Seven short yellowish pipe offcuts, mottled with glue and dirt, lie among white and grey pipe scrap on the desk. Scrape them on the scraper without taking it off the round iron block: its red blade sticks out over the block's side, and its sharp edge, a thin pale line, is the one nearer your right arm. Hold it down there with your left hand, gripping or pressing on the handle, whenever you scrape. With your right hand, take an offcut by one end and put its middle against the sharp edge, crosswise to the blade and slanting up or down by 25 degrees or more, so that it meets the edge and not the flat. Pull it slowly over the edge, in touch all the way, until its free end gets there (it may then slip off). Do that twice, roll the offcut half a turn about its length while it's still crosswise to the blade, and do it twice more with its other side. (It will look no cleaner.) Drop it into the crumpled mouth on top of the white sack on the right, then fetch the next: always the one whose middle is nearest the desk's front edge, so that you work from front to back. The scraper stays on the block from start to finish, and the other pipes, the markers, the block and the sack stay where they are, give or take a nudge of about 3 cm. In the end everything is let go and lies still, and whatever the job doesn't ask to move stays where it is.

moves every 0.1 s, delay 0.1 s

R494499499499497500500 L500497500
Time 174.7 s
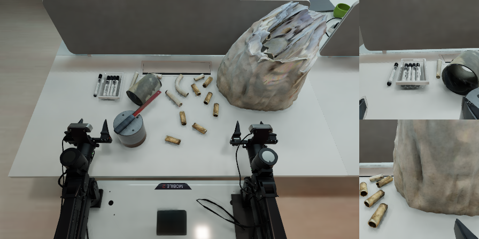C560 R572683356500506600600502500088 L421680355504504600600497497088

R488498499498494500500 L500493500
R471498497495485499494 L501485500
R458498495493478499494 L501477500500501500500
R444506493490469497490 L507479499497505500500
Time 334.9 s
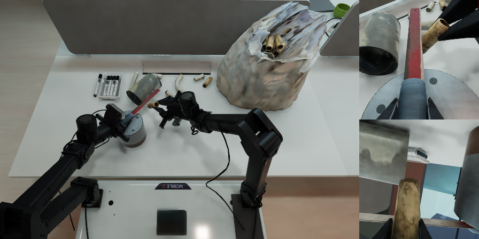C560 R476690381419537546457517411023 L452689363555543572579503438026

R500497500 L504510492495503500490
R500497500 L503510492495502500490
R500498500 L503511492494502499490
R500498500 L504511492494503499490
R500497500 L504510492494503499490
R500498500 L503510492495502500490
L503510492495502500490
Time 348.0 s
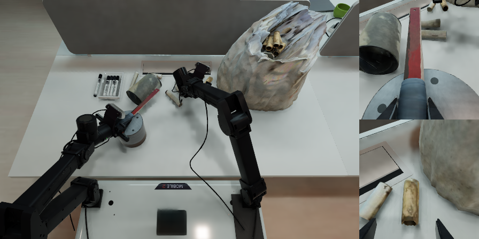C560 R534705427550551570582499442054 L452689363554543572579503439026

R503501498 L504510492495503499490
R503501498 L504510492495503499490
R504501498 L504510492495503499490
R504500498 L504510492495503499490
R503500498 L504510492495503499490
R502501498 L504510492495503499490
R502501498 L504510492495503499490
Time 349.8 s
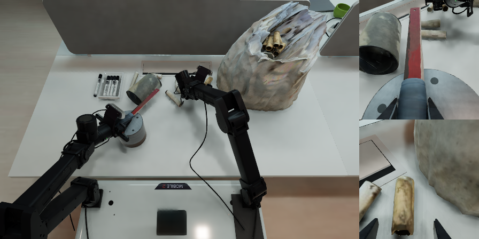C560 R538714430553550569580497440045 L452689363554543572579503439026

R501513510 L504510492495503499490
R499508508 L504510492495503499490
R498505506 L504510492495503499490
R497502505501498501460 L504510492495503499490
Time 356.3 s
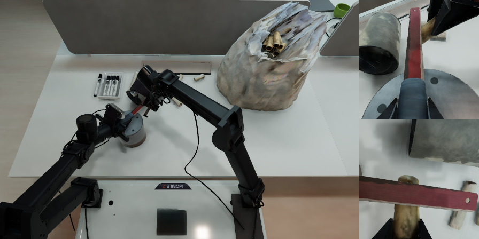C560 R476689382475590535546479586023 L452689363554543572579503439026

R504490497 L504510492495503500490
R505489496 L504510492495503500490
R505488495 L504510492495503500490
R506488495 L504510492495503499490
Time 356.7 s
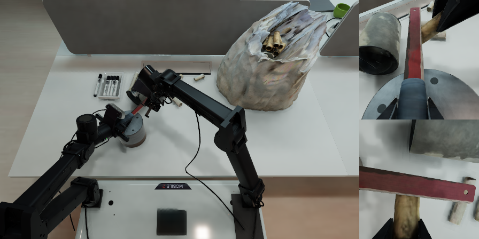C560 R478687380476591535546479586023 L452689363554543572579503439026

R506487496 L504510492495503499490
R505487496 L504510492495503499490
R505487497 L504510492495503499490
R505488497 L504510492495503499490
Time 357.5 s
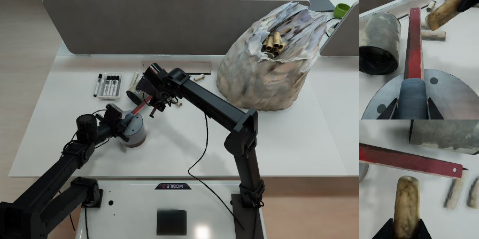C560 R483682375475590536546479586023 L452689363554543572579503439026

R506514495 L504510492495503499490
R497513503 L504510492495503499490
R489513509 L504510492495503499490
R483517514 L504510492495503499490
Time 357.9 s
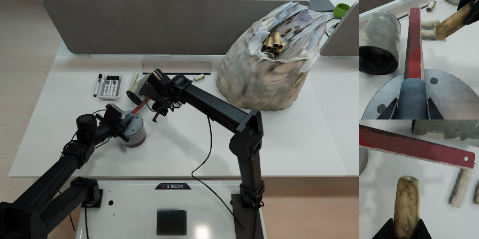C560 R483686376474589536546479586023 L452689363554543572579503439026

R480520516 L504510492495503499490
R482511514 L504510492495503499490
R485502511 L504510492495503499490
R491495507 L504510492495503499490
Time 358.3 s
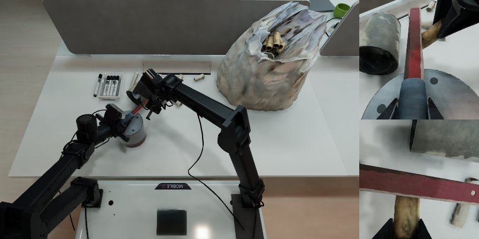C560 R476690381473589537546478586023 L452689363554543572579503439026

R495496503 L504510492495503499490
R496497502 L504510492495503499490
R496497503 L504510492495503499490
R497496502 L504510492495503499490
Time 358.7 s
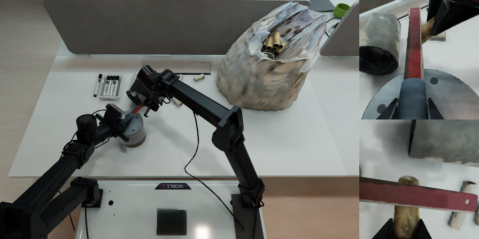C560 R476689382476591535546479586023 L452689363554543572579503439026

R498495501 L504510492495503499490
R501492499 L504510492495503499490
R503490497 L504510492495503499490
R505488496 L504510492495503499490
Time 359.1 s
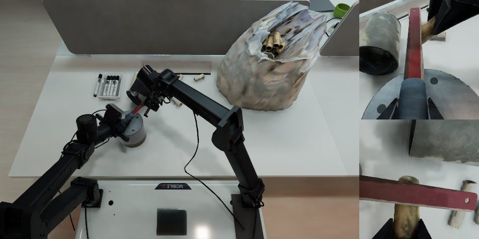C560 R477688381476591535546479586023 L452689363555543572579503439026

R505488496 L504510492495503500490
R505487496 L504510492495503500490
R505487496 L504510492494502499490
R504487496 L504510492494502499490
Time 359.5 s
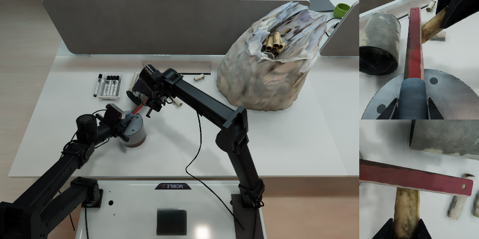C560 R479686379476591534546479586023 L452689363555543572579503439026

R504487496 L504510492495503499490
R505487497 L504510492495503499490
R505487497 L504510492495503499490
R506494496 L504510492495503499490
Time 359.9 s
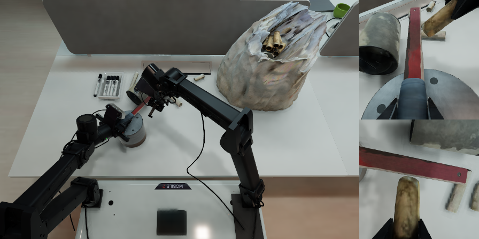C560 R481681377474590536546479586022 L452689363554543572579503439026

R508506493 L504510492495503499490
R509515492496502501490 L504510492495503499490
R508517493495505504490 L504510492495503499490
R504513496488511510490 L504510492495503499490
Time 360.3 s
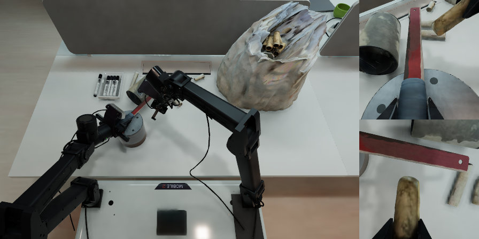C560 R485685374474591533550484585022 L452689363554543572579503439026

R498508499483516515490 L504510492495503499490
R495505501474523521490 L504510492495503499490
R493506501468528524490 L504510492495503499490
R493507499463531526490 L504510492495503499490
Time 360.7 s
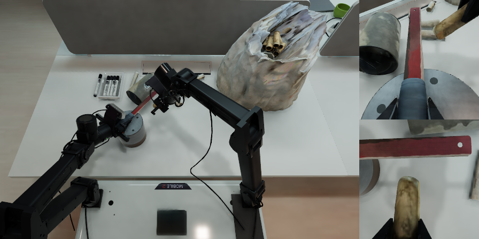C560 R485686375457589516573523565022 L452689363555543572579503439026

R492506498461532526490 L504510492495503499490
R490505499461532527490 L504510492495503499490
R489505499461533527490 L504510492495503500490
R489503500461534527490 L504510492495503500490
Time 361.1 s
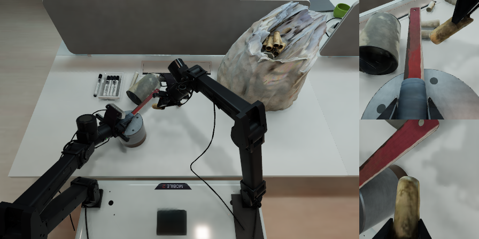C560 R483690375437578500577562517022 L452689363555543572579503439026

R489496502462534527490 L504510492495503499490
R489494504463535527490 L504510492495503499490
R490495505463535526490 L504510492495503499490
R490494506463536525490 L504510492495503499490
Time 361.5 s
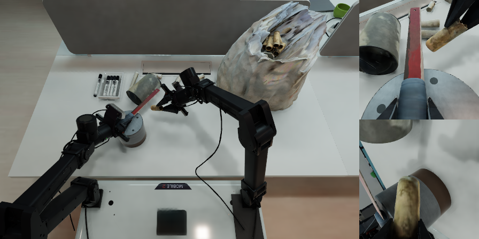C560 R480691376417556504548574453022 L452689363555543572579503439026

R491493507463537525490 L504510492495503499490
R492493507463538524490 L504510492495503499490
R492494508464538523490 L504510492495503499490
R493494508468535519490 L504510492495503499490
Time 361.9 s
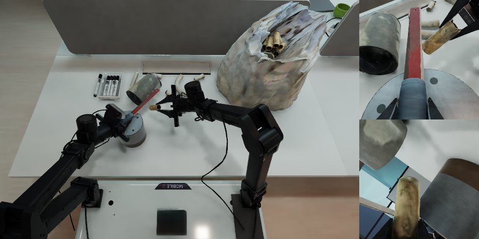C560 R478691378412539526496548412022 L452689363555543572579503439026

R495495508472532517490 L504510492495503499490
R496496507480524512490 L504510492495503500490
R497498506485518509490 L504510492495503500490
R499498504492510505490 L504510492495503499490
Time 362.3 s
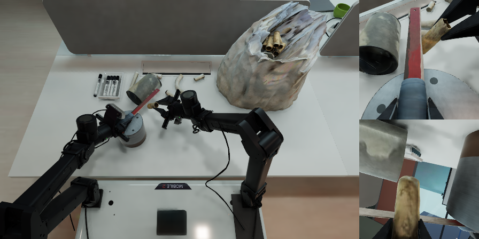C560 R476690380418536544461521410022 L452689363555543572579503439026

R500499502496504503490 L504510492495503499490
L504510492495503499490
L504510492495503499490
L504510492495503500490
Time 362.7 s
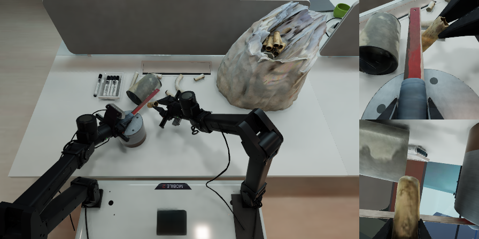C560 R476689380419536546457517411022 L452689363555543572579503439026

L504510492495503499490
L504510492495503499490
L504510492495503499490
L504510492495503499490
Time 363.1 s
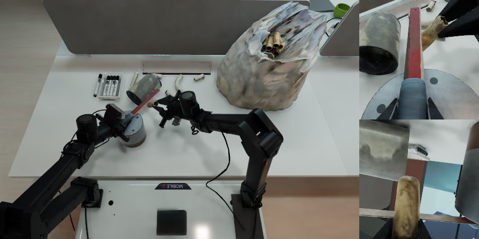C560 R476689380419535546457517411022 L452689363555543572579503439026

L504510492495503500490
L504510492495503500490
L504510492495503499490
L504510492495503499490
L504510492495503499490
L504510492495503499490
R498499501 L504510492495503499490
R497497503 L504510492495503499490
R495495504 L504510492495503499490
R494494504 L504510492495503500490
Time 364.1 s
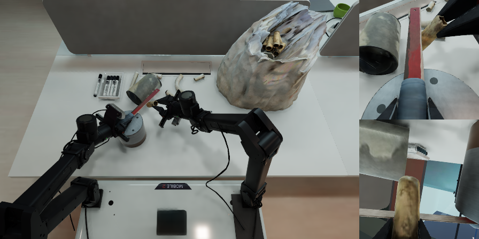C560 R475688381418535546457517411022 L452689363555543572579503439026

R496497502 L504510492495503500490
R497497502 L504510492495503499490
R499495501 L504510492495503499490
R500493499 L504510492495503500490
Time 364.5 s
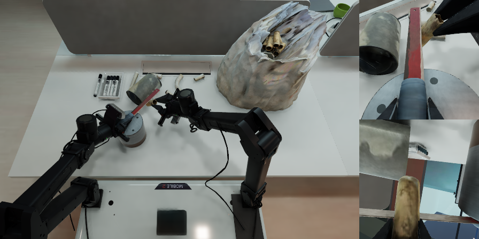C560 R474688382419536545457516411022 L452689363555543572579503439026

R502490498 L504510492495503500490
R503487497 L504510492495503500490
R504485496 L504510492495503499490
R504484495 L504510492495503499490
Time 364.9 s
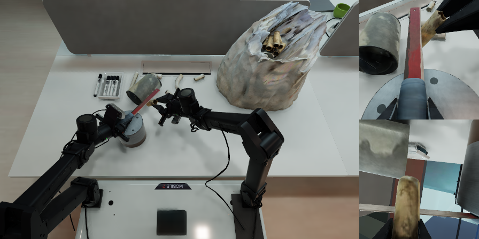C560 R475686381419537545458516411022 L452689363554543572579503439026

R505484496 L504510492495503499490
R505484496 L504510492495503500490
R505483496 L504510492495503500490
R504483496 L504510492495503500490
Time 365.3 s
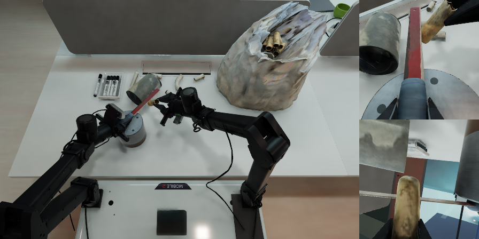C560 R478683379419538545457515411022 L452689363554543572579503439026

R504483496 L504510492495503499490
R504483496 L504510491495503499490
R507489495 L504510491495503499490
R509498493 L504510492495503499490
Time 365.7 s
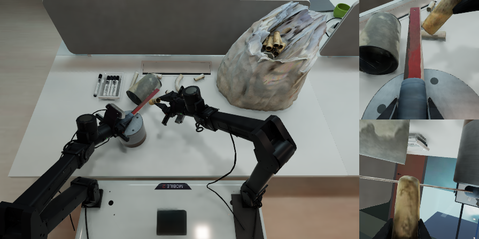C560 R480678377418535546457516411022 L452689363554543572579503439026

R510508492 L504510492495503499490
R509509492 L504510492495503499490
R501509499 L504510492495503499490
R493511506 L504510492495503499490
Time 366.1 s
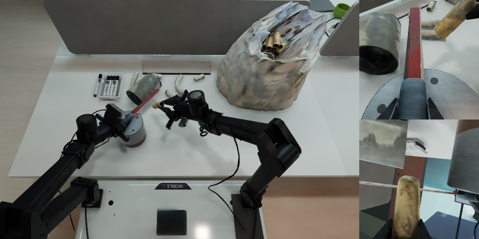C560 R483683375419536545457515411022 L452689363554543572579503439026

R486516511 L504510492495503499490
R483518513 L504510492495503499490
R483507513 L504510492495503499490
R485498512 L504510492495503499490
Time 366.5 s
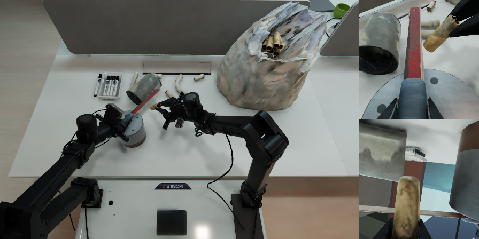C560 R478690379419537545458515411022 L452689363554543572579503439026

R488491510 L504510491495503499490
R491492507 L504510491495503499490
R495495504 L504510492495503499490
R497497503 L504510492495503500490
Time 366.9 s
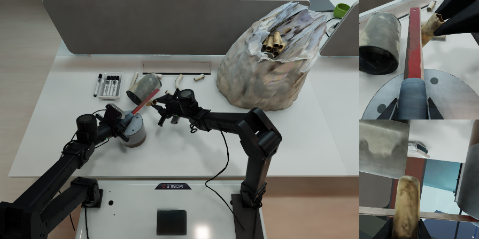C560 R474688382418536545458516411022 L452689363554543572579503439026

R499495502 L504510492495503500490
R500493501 L504510491495503500490
R502490499 L504510492495503499490
R504487497 L504510492495503499490
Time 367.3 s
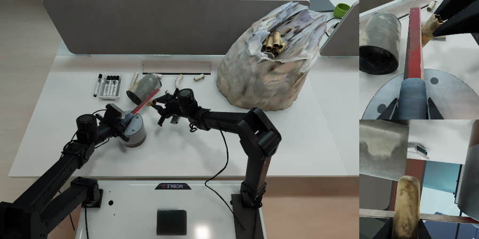C560 R474688382419537545458516411022 L452689363554543572579503439026

R505485497 L504510492495503499490
R505484497 L504510491495503499490
R505484497 L504510491495503499490
R505483497 L504510492495503500490
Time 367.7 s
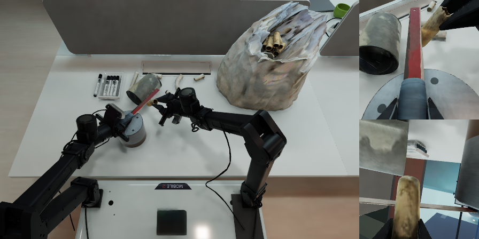C560 R476685380419538545458515411022 L452689363554543572579503439026

R505483497 L504510492495503500490
R504482496 L504510492495503500490
R504482496 L504510492495503499490
R504482496 L504510492495503499490
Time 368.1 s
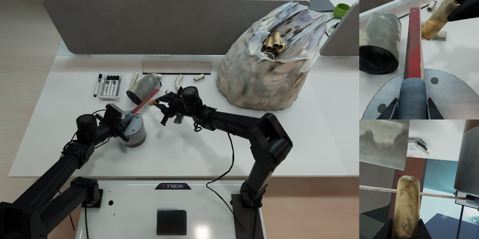C560 R478681378419538545457515411022 L452689363554543572579503439026

R506483496503500501490 L504510492495503499490
R508486494 L504510491495503499490
R517483493504501498490 L504510491495503499490
R524475494507501495490 L504510492495503499490
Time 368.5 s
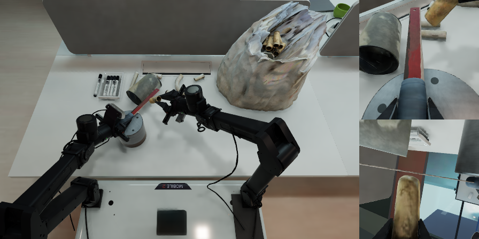C560 R482675376419535547457518412022 L452689363554543572579503439026

R532459502517502489490 L504510492495503499490
R537452507525503482490 L504510492495503499490
R543449514531504475490 L504510492495503499490
R545452516533505470490 L504510492495503499490
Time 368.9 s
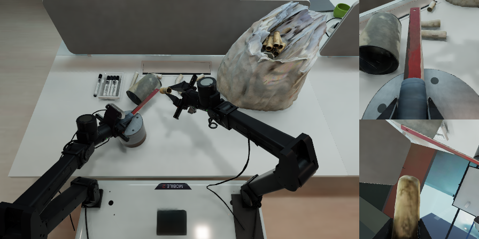C560 R497654380428533561462555426022 L452689363554543572579503439026

R548458518533505466490 L504510492495503499490
R550459518532505464490 L504510492495503499490
R552461520529506461490 L505510492495503499490
R553462520527506459490 L504510492495503499490
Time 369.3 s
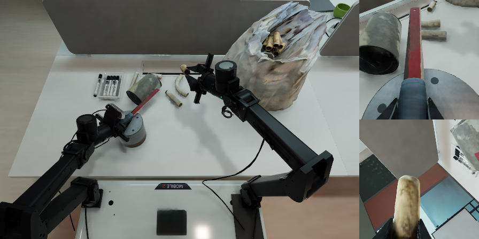C560 R513639387444531577485587453022 L452689363554543572579503439026

R555464521524506457490 L504510492495503499490
R556466521522506456490 L504510492495503499490
R556470522518506454490 L504510492495503499490
R557473522515506453490 L505510492495503499490
